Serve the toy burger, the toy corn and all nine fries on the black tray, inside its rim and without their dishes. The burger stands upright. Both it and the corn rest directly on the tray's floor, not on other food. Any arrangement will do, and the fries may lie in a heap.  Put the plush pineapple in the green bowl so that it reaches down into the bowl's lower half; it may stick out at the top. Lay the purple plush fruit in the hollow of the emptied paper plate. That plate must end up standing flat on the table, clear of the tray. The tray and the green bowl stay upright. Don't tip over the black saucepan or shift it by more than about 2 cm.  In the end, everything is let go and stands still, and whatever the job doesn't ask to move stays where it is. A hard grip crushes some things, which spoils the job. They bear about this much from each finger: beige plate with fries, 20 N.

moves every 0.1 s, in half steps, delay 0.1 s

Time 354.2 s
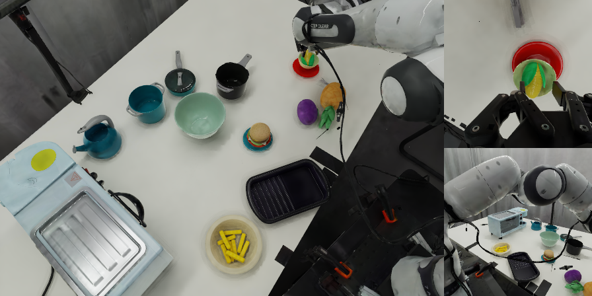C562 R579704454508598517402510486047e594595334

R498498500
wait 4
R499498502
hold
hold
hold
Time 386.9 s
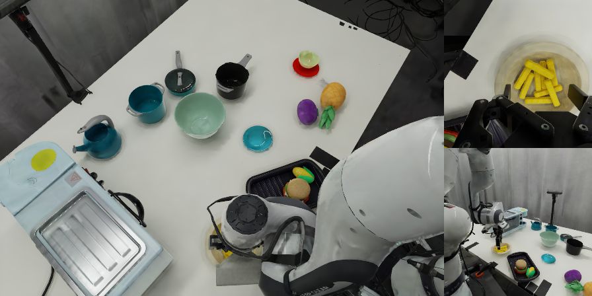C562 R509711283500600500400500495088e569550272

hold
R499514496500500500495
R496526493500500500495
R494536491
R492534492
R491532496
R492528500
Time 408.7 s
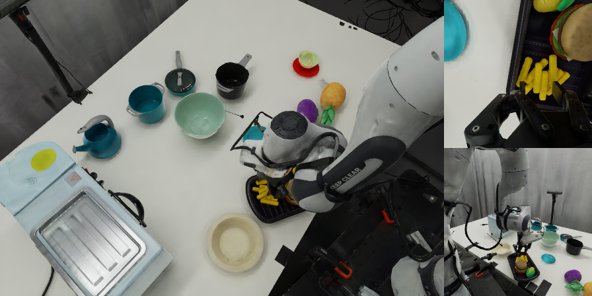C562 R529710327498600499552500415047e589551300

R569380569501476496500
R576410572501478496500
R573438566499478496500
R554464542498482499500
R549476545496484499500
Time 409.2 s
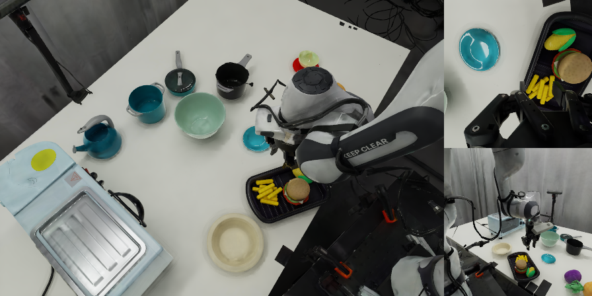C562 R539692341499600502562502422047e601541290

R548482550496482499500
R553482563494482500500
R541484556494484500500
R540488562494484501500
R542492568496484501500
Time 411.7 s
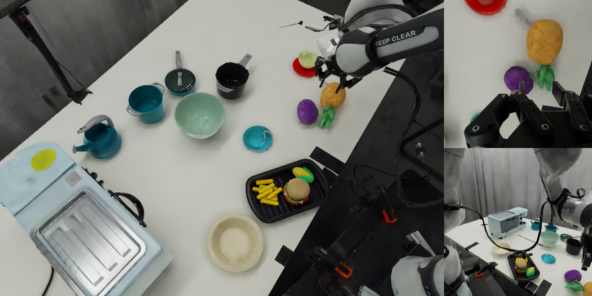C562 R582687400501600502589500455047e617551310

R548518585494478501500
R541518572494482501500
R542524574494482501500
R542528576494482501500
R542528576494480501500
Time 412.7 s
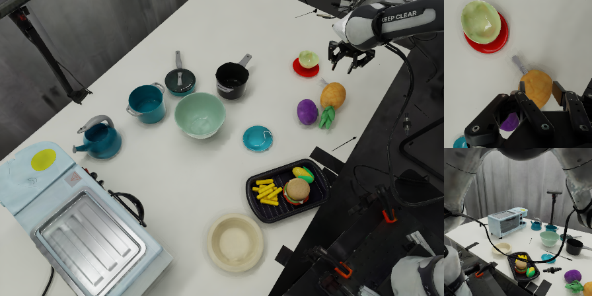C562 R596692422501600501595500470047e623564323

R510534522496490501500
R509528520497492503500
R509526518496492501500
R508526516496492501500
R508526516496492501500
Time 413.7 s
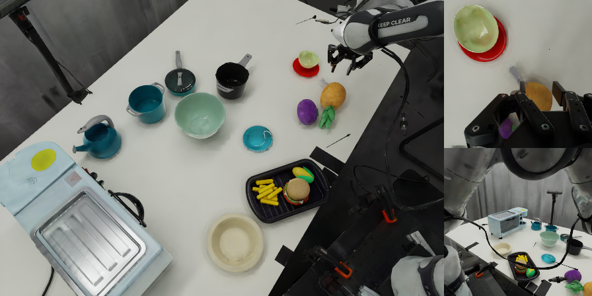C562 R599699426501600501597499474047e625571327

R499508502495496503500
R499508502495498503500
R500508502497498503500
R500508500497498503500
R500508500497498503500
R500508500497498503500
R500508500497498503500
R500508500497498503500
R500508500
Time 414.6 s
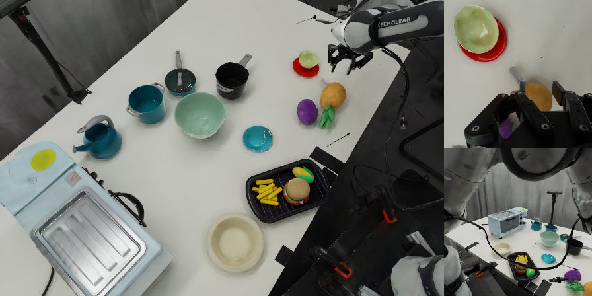C562 R599699427501600501597499474047e625571327

R500506502
R500504502
hold
hold
hold
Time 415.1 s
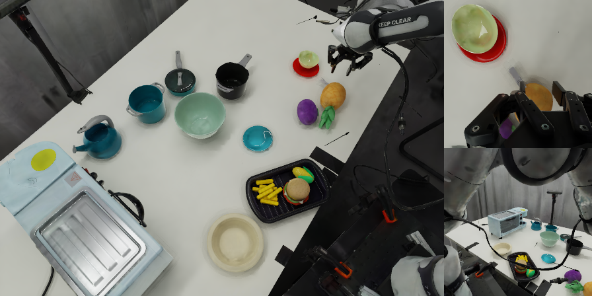C562 R599700427500600500597500474047e626572328

hold
R497490472499496504519
R496480443501496510519
R498476426501496512516
R499468407503496514507
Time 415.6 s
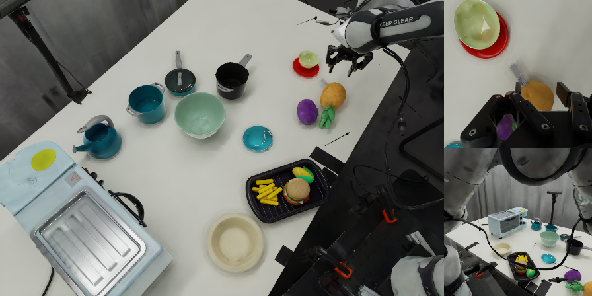C562 R598700425498600499597502476063e628571327

R500462393505496513500
R499460381506498515500
R500466403505500511500e528428433
R503470398505500511500e530432431
R502476401505500511500
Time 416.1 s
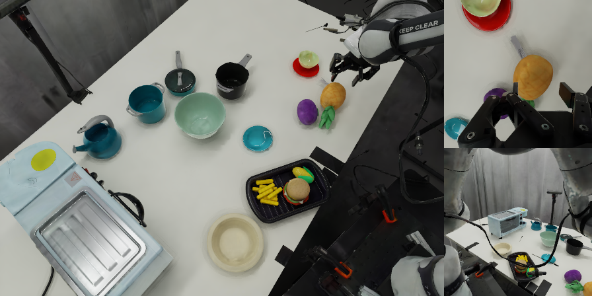C562 R597695411489599500597511479066e633562319

R504482402505498511500
R504484408504498509500
R503486431505500505500
R502498444505502505500e520476466
R499508455505504503500e523488478
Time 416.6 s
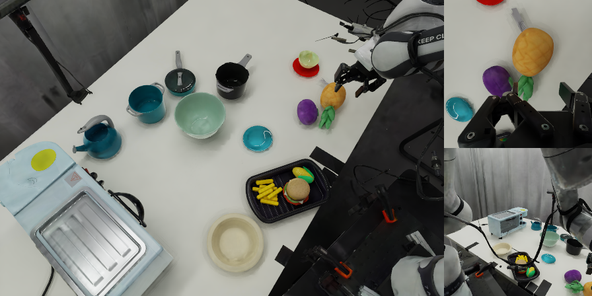C562 R596693399483599501597517482066e639556312

R500516461503504503500
R500520467503506503500
R495522472503506505500
R492522477503506505500
R492522477503506503500
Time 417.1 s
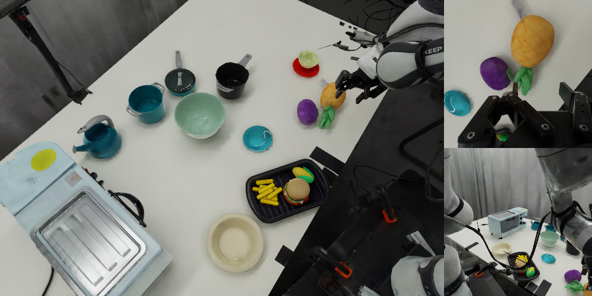C562 R596695394481598501597519484066e642555310

R493522479503504503500e525512502
R495520481503506503500e527512499
R496516484503506503500
R497512488503508503500
R496508491503508503500
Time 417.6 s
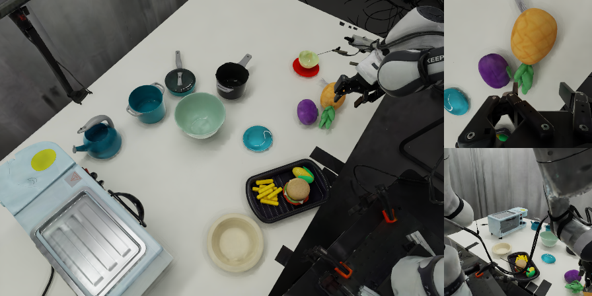C562 R596697392481598502597519485066e645557310

R496506491502506501500
R495506489502506501500
R497506488502506501500
R497506488500508502500
R497506488500508502500
R497506488500508502500
R497506488500506502500
R497508488500506502500
R498506490502506501500
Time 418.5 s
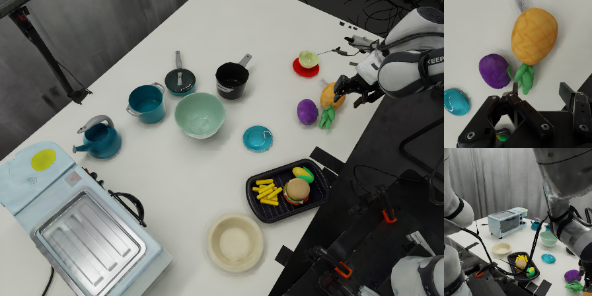C562 R595697392480598502597520484066e645557310

R498506492
R500506492
R500504494
R502504493
R500504494
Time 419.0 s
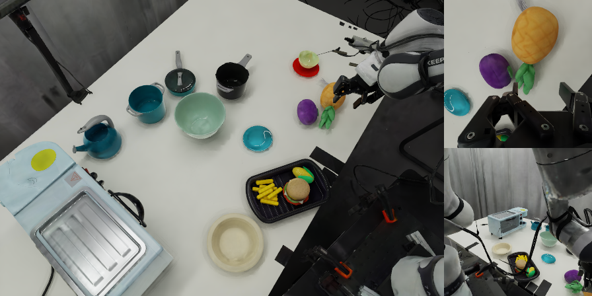C562 R595697392480598502596520483066e645557310

R500504494
R500504494
R500504494
R500504494
R502504493
R503504495
R503502497
R504500499
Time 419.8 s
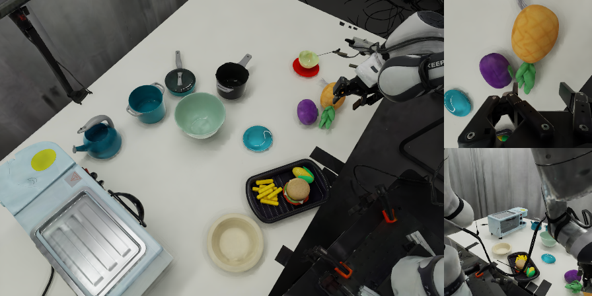C562 R594698391479598503596521482066e646557310

R504500499
R504500499
R504500499
R504500499
R504500501
R504500501
R504500501
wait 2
R497510503492504510500
R491522504483508521500
R485532506475512533500
R476538510472514542500e605606531
R467542515472512544500e611622532
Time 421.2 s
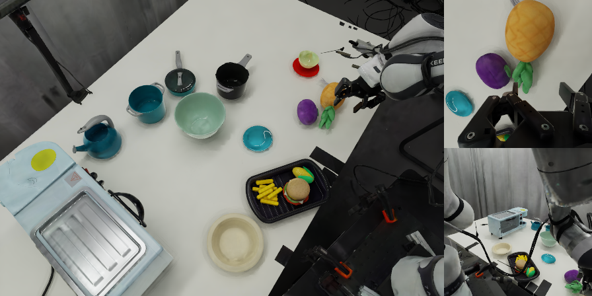C562 R596701390474597499594525475066e650561311

R461544518473512546500
R457546519480506536500
R457544519488502528500
R456536515492498518500e533580525
R468522510495496512500e525560516
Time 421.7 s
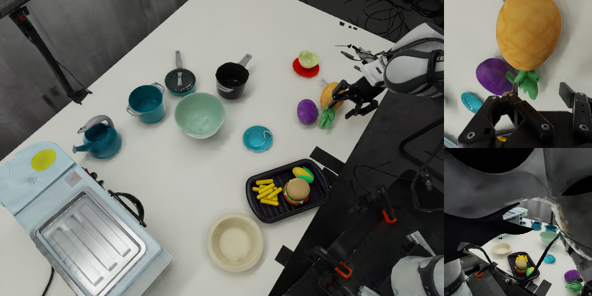C562 R592709391457590491586537465066e663576315

R473518509496496507500
R479514507495498505500
R481514507495498505500
R483516506
R481518507
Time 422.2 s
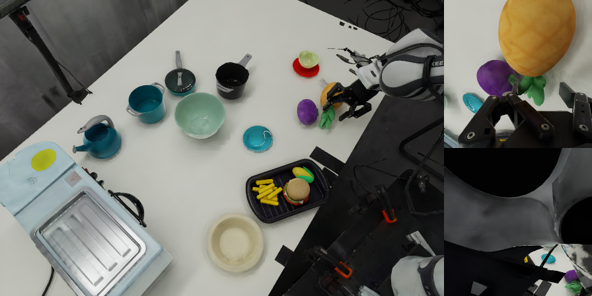C562 R589712391455589491585540465066e665582317

R481522507e509540512
R485520506e511538510
R489516505
R489508505
R491504506
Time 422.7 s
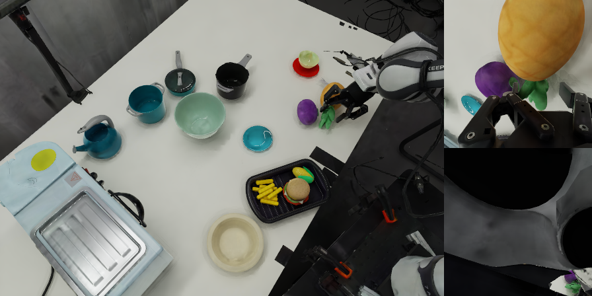C562 R588715392454588490585540465066e666585318

R493502506
R493500504
R493500504
R492500502
R492500502
R492500502
R492500502
R492500502
R492502502
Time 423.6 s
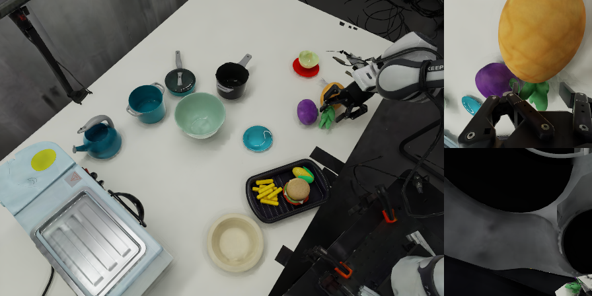C562 R587715392454588490585540465066e666586318

R494502501
hold
hold
hold
hold
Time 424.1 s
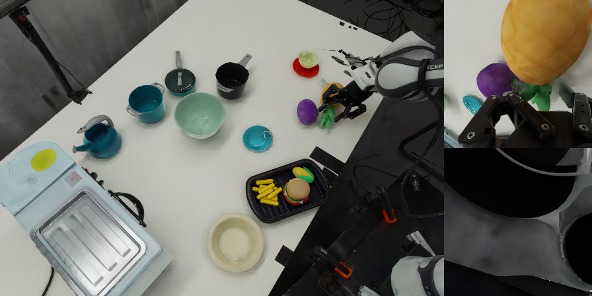C562 R587715392453588489585540465066e666587319

hold
R502500500500500500460
R502500500500500500460
R502500500500500500460
R502500500500500500460
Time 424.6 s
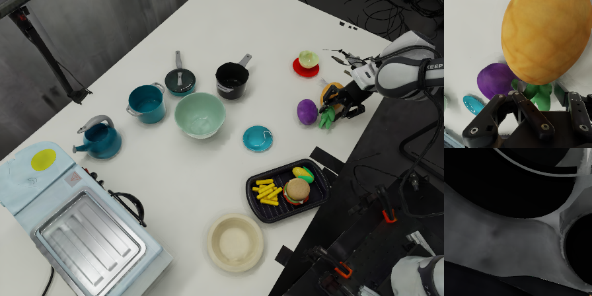C562 R587715392453588489585540465049e666587319

R502500500500500500460
R500500500500500500465
R500500500500500500475
R500500500500500500484e509508496
R500500500500500500488e509508496
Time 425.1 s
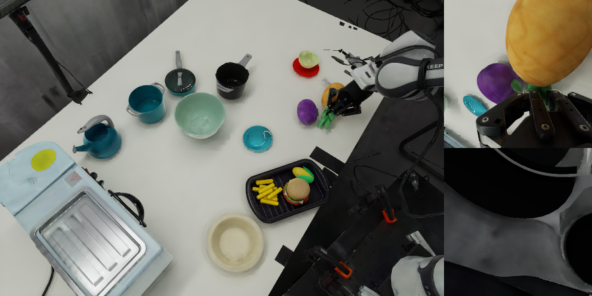C562 R587715392454588489585540465012e666587319

R500500500500500500488
R498500500500500502488
R498498500
hold
hold
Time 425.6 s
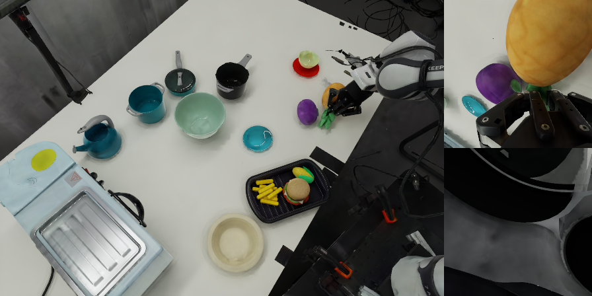C562 R587715392454588489585540465012e668588318

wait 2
R503462497499502502490
R511424495495504503490
R479396489487508507490
R448384480482512511490
R420404471480512509490
R409426465481512507490
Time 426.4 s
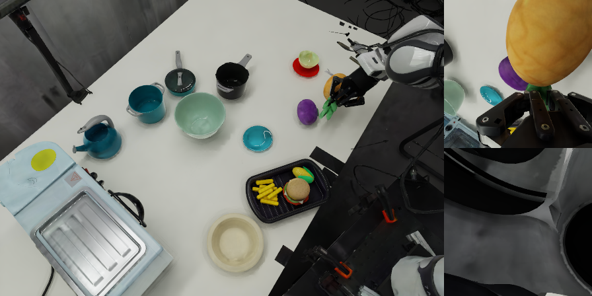C562 R583701394448584486581543460012e670586315

R409446465483510506490
R435468471486508503490
R435474473486508503490
R432474476484508504490
R417470476484510504490
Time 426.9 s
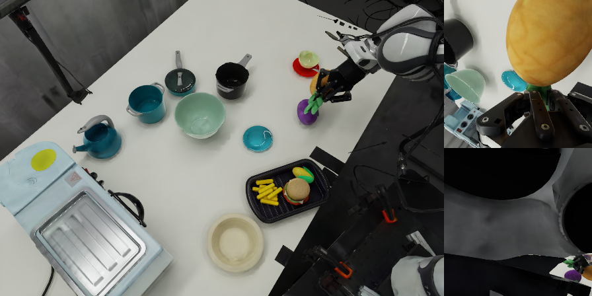C562 R568692390443580482576544452012e667584316

R433476480486508503490
R427478479487508505490
R421478483487510505490
R411476483485512508490
R425480488489510507490
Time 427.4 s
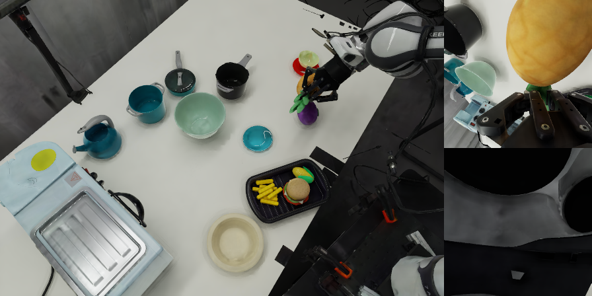C562 R555687387439577478573542446012e663583319

R419480492490510509490
R414480493488512509490
R403476494486514512490
R421482497488512509490
R417482496488512509490
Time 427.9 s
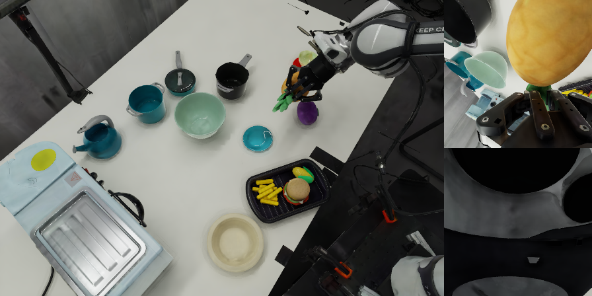C562 R541682384436572475569540439012e659584323

R413480497488512511490
R402476496486514512490
R418482496490512509490
R416484494488512509490
R412482495488512509490
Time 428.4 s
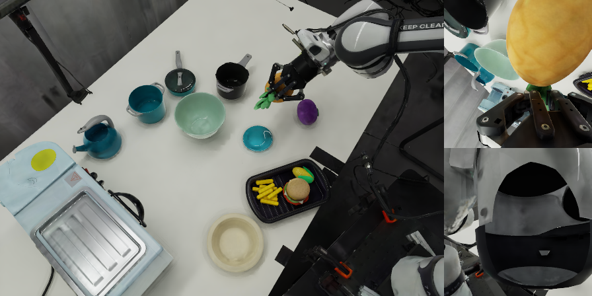C562 R527678382431568474564539433012e654586327

R402478494486514512490
R419482498488512509490
R416482494488512509490
R412480495488512509490
R402478494486514512490
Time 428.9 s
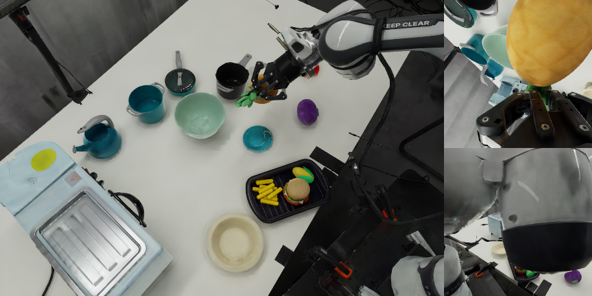C562 R514674381427562473558537428012e648589330

R418484496488512509490
R416486494488512509490
R412484495486512510490
R402480494486514510490
R418486496490510509490
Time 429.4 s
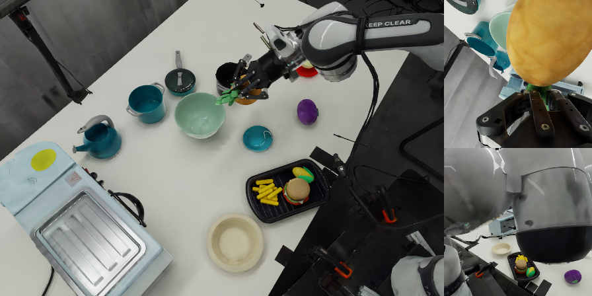C562 R500669379422556472552534422012e642592333

R414492493488510509490
R410496494488512509490
R399496493486514510490e433524519
R416500494488512509490
R414514493488512509490
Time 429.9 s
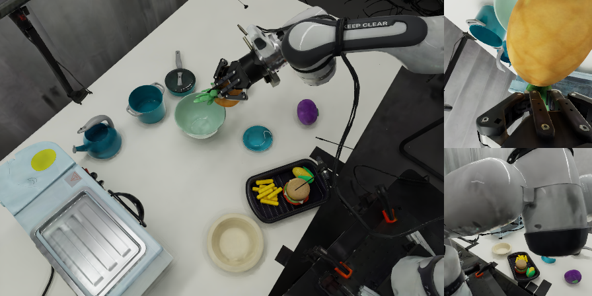C562 R485667377418550472547531417012e634596336

R412528495487512507490
R406540495486514510490
R425538496489512507490
R439560497489512507490
R452580500487512507490
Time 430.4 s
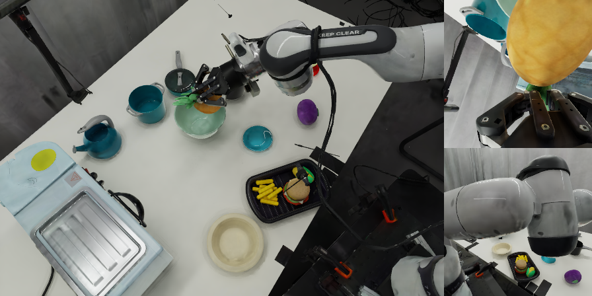C562 R471669375414544473541527413012e625604339

R461592502487512507490
R469596502491510506490
R475590500495508505490
R480576501e465534501
R484554502e467510500
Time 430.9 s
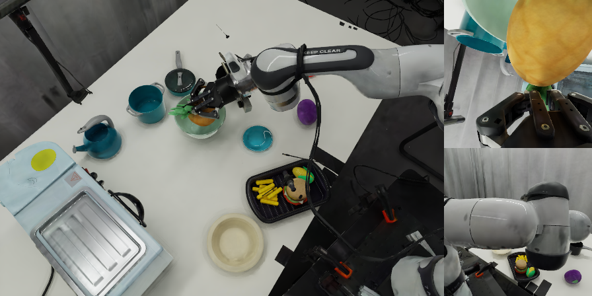C562 R467683375411538474536521409012e621616340

R486544502
R488538501508500498490
R489538499507500496490
R491538496505500497490
R490538494505500497490
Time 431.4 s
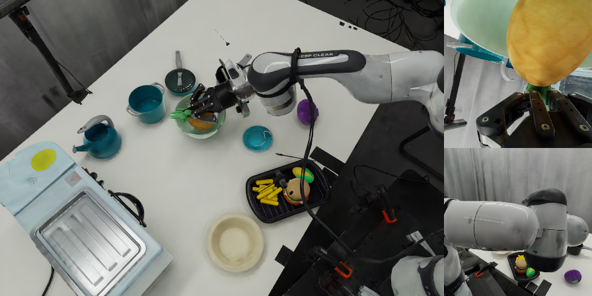C562 R467689376411537475534521408012e619619340

R492538494
R492538494506500499490e471488499
R492536494506500499490e471484499
R492530494505500497490
R492522494507498496490
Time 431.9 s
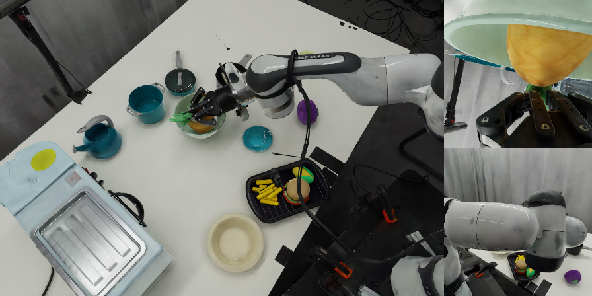C562 R466693376410536475534520408012e617621340

R495516495507498494490
R497514495507498494490
R497514495507498494490
R498514492507498494490
R498514492507498494490
R498514492507498494490
R498514492507498494490
R498514492507498494490
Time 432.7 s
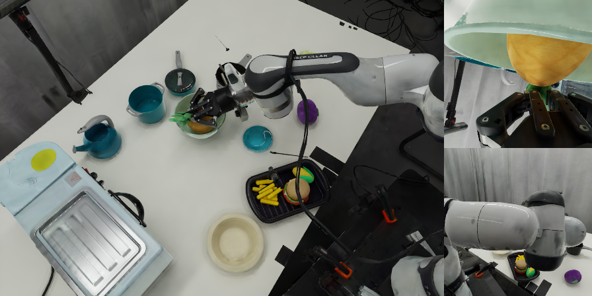C562 R466693376410536475533521408012e616621340

R499514494507498494490
R500510498505500495490
hold
hold
hold
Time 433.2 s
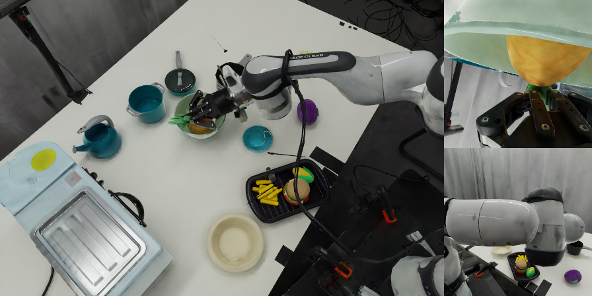C562 R465695375411538475535522409012e615619340

hold
hold
hold
hold
hold
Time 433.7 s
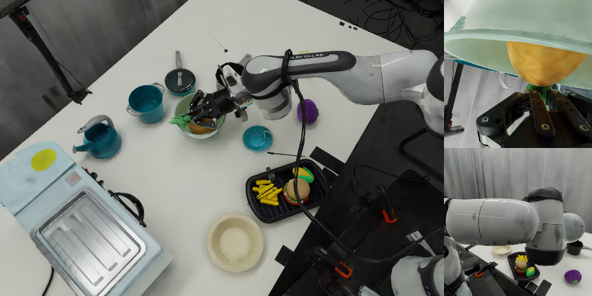C562 R466695375411538476534522409012e614618340

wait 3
R501498498500500500540
R501498498500500500540
R501498498500500500540
R501498498500500500539
R501500498500500500530
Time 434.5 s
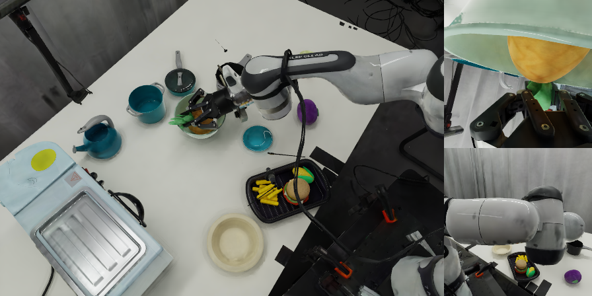C562 R465695375411539476534522409036e614618340

R502500500500500500522e496492501
R502500500500500500513e496492501
hold
hold
hold
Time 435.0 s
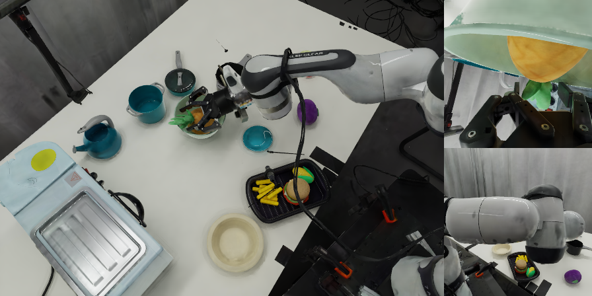C562 R466695375411539476534522409062e614617340

hold
R523470500
R546436501
R573428504509490494500
R595428507515480488500
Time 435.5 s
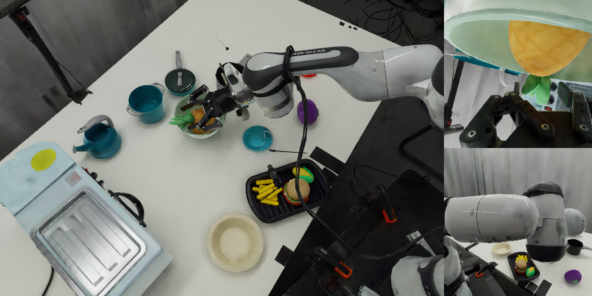C562 R468692376411539476535524409062e616614340

R584446499515478486500
R590468498518474481500
R594486495521470476500
R581496494519472479500
R588500498521470478500
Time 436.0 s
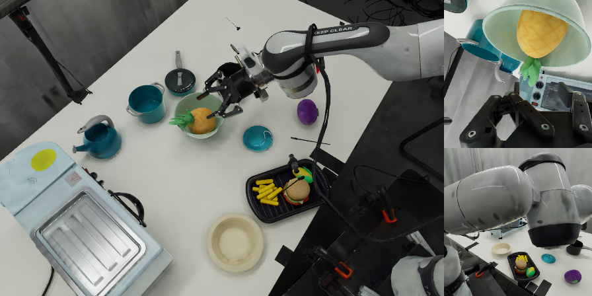C562 R482683378418549471547530417062e623598338

R595502501523468478500
R584504499520472481500
R589504502521472478500
R593506501523468478500
R582506500520472481500
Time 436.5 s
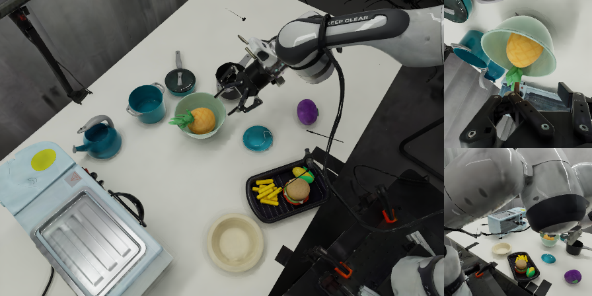C562 R497684380429563467562533429062e626588335

R587506503522470480500
R594508503523468478500
R583508502520472481500
R587508503521472478500
R594510503523468478500
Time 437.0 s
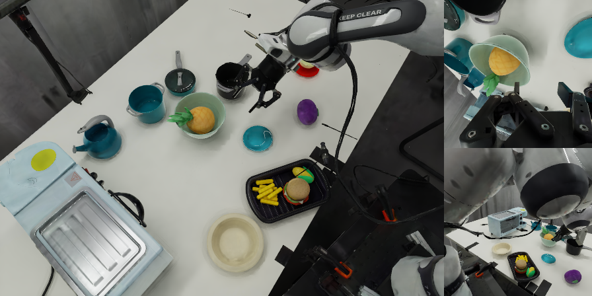C562 R512685383442575467576534445062e627581332

R582510500520472481500
R587508503521470478500
R594510503523468478500
R583508502520472481500
R587508503521472478500
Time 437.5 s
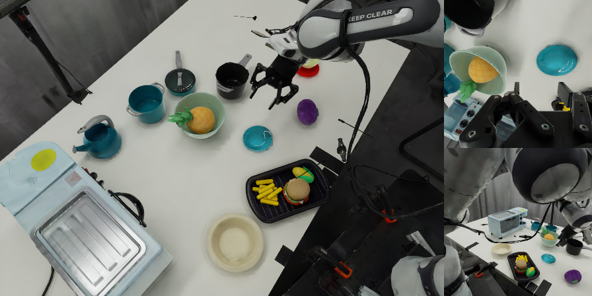C562 R527687385457585470587531462062e628574329

R592510505523470478500
R581510502520472481500
R585510503521470478500
R590512506523468478500
R580512505520472481500
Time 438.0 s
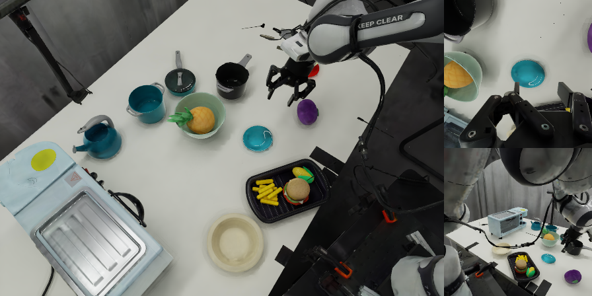C562 R542689388471593477595524480062e629568325

R582514506522472480500
R585516509524470480500e497468474
R570516509522474482500
R568522509522474482500
R562524509522474482500
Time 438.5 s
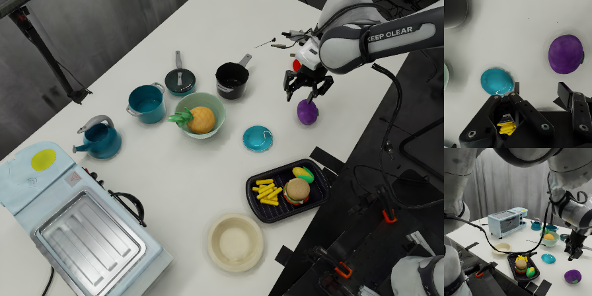C562 R558692390486598485599514497062e629562321

R556526510522474482500
R539522507517478487500
R522526505514482490500
R509530504511486493500
R503532503509488494500
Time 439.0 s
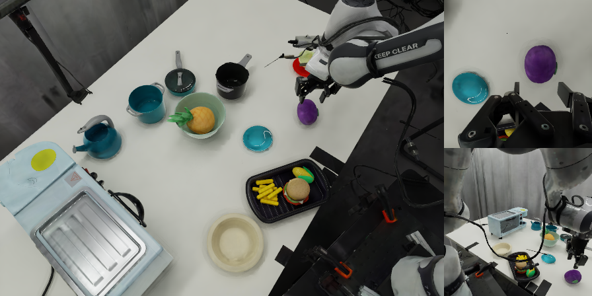C562 R568696392496600494599505509062e628560318

R499532504507490496500
R495530503505490497500
R493530504505492497500
R491532504506492499500
R489534505506492499500
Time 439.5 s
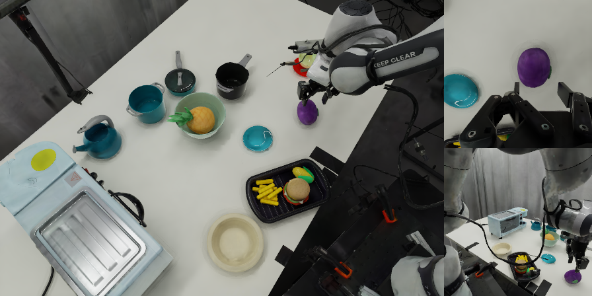C562 R571699392500600497599501514062e627560319

R486532503504494499500
R484528502
R480524501
R478522502
R478522502
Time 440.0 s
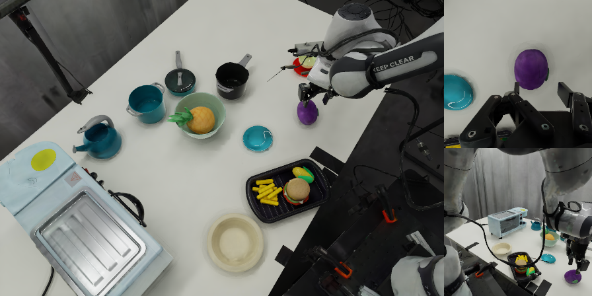C562 R572700393501600499599499516062e626561319

R480520501
R484514504
R491506506
R496498507
R498494507
